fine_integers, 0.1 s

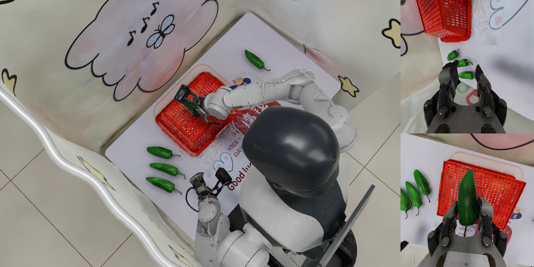R 464 -113 167, 48 8 -87, 18 -98 0, 42. L 265 105 132, 57 -40 -72, -76 7 -65, 34. Camera 133 265 1608, 16 -20 -97, -78 -62 0
46408,-11259,16678,-29886,-2709,-7748,4237,26472,10533,13215,-17022,21285,-10591,3436

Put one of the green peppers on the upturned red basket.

45784,-10859,13187,-29823,-2731,-7977,3695,26471,10506,13225,-17022,21267,-10609,3526
